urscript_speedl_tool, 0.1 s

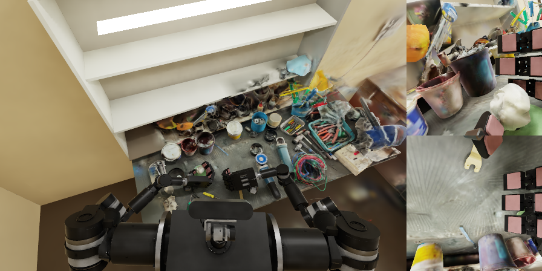R 181 1399 558, -30 88 -36, -81 -4 58, 53, tips -26 91 161, -27 145 172, -33 168 148, -29 187 122. L -59 1415 655, 9 91 42, -86 28 -42, 41, tips -23 -97 160, -21 -157 170, -39 -157 130, -38 -175 102. Camera 1467, -2 84 55, 100 2 0

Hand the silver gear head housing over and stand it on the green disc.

speedl(in_tool([0.000, 0.000, 0.000, 0.00, 0.00, 0.00]), a=5) # right
rq_move(139) # right
set_thumb([0.000, 0.000, 0.000]) # right
set_index([0.000, 0.000, 0.000]) # right
set_middle([0.000, 0.000, 0.000]) # right
set_ring([0.000, 0.000, 0.000]) # right
speedl(in_tool([0.003, 0.007, 0.014, 0.00, 0.00, 0.00]), a=5) # left
rq_move(172) # left
set_thumb([0.000, 0.000, 0.000]) # left
set_index([0.000, 0.000, 0.000]) # left
set_middle([0.000, 0.000, 0.000]) # left
set_ring([0.000, 0.000, 0.000]) # left
